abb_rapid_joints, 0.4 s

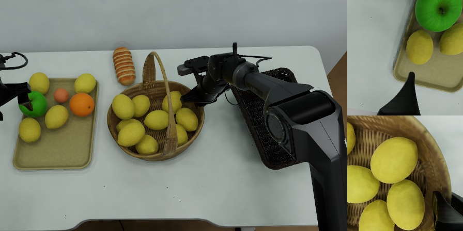R joints 20 138 -98 9 44 -9, 454 -97 69, 10 14 -99, 38 -92 -9, 8. L joints 14 118 -84 -5 60 -2, 387 389 151, 2 -9 -100, 32 -94 9, 70. Camera -1 6 849, 47 -3 -88, -2 -100 2
T_ROB_R: MoveAbsJ [19.7,138.3,-97.7,9.5,44.4,-9.1], vmax, fine, tool0;
T_ROB_R: g_MoveTo 8.2;
T_ROB_L: MoveAbsJ [14.4,117.9,-84.4,-5.5,60.3,-2.3], vmax, fine, tool0;
T_ROB_L: g_MoveTo 69.9;

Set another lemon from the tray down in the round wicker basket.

T_ROB_R: MoveAbsJ [19.6,138.5,-97.0,8.8,45.2,-8.7], vmax, fine, tool0;
T_ROB_R: g_MoveTo 0.0;
T_ROB_L: MoveAbsJ [17.2,123.2,-82.0,-8.0,52.7,4.6], vmax, fine, tool0;
T_ROB_L: g_MoveTo 70.5;
